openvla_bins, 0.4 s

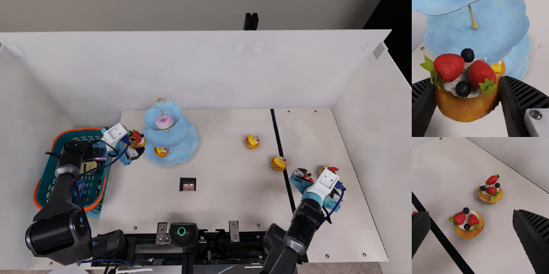R 399 160 809, 51 -24 82, 77 54 -33, 93. L -273 21 882, 51 -12 85, 61 75 -26, 64. Camera 935, 1 -52 -85

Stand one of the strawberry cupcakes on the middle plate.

128 128 128 128 128 128 254 113 80 157 131 124 131 96
